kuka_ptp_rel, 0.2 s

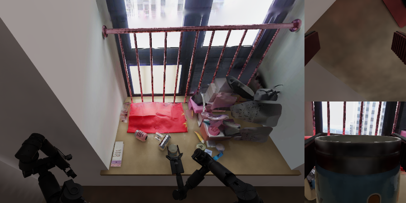R joints -33 93 -23 -80 -30 116 124, 507 -132 138, 99 13 11, 12 -99 8, 79. L joints 34 24 -104 -114 -132 142 -48, 215 534 391, -7 -3 -100, -66 -75 7, 86. Camera -87 -1 1305, 70 3 -71, 1 -100 -3

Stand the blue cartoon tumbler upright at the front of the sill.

R: PTP_REL {A1 -0.72, A2 -0.35, A3 -8.29, A4 0.61, A5 -4.35, A6 -0.68, A7 7.76}
R: GRIP(66.3)
